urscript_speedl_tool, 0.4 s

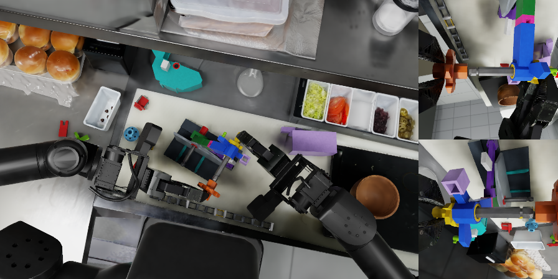R 87 878 221, -51 61 61, -54 -77 32, 19. L -16 881 70, 81 56 -18, 50 -81 -30, 24. Camera 1110, 0 97 24, 100 0 0

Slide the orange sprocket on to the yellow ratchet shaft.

speedl(in_tool([-0.001, -0.001, 0.000, 0.00, 0.00, 0.00]), a=5) # right
rq_move(246) # right
speedl(in_tool([0.021, 0.000, 0.005, 0.00, 0.00, 0.00]), a=5) # left
rq_move(229) # left
